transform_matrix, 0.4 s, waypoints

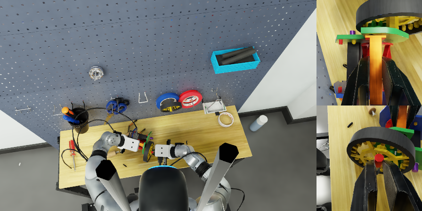R 259 17 108, 16 79 -59, 98 -6 19, 9. L 305 91 101, 9 -66 -75, -89 28 -35, 13. Camera 6 17 1128, 43 -3 -90, -4 -100 1
right matrix: -0.108 0.981 0.164 0.259 0.612 -0.065 0.788 0.017 0.784 0.185 -0.593 0.108; gripper: 0.009
left matrix: -0.440 -0.894 0.088 0.305 -0.697 0.278 -0.661 0.091 0.566 -0.352 -0.745 0.101; gripper: 0.013

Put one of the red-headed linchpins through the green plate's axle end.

right matrix: -0.108 0.981 0.160 0.258 0.615 -0.060 0.786 0.016 0.781 0.183 -0.597 0.101; gripper: 0.000
left gripper: 0.000
